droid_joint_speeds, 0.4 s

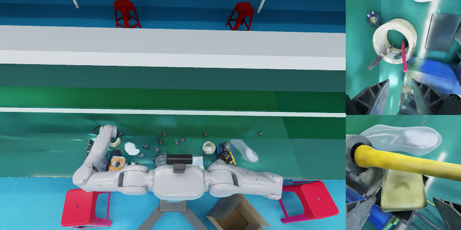R joints 77 13 -142 -125 96 -44 -74, 204 -399 122, 35 -56 -76, -85 -53 0, 71. L joints -91 20 108 -92 35 21 -68, 352 520 168, 16 34 -93, -97 -10 -20, 30. Camera -119 41 1436, 48 -2 -88, 0 -100 2

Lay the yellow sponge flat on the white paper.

[0.00, 0.03, 0.00, 0.06, 0.02, 0.02, 0.05, 0.13, 0.00, 0.00, 0.00, 0.00, 0.00, 0.00, 0.00, 0.64]
